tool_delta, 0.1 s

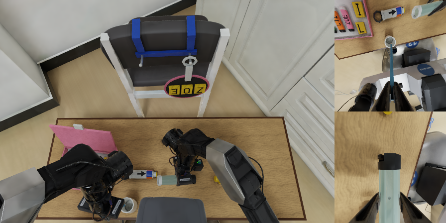R 20 900 118, -21 91 -36, 17 -33 -93, 32. L -187 709 -10, 0 90 -44, 98 -10 -20, 6. Camera 1276, -2 91 41, 100 2 0

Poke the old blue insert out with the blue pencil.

R507508502495500519484 L500500500500500500494
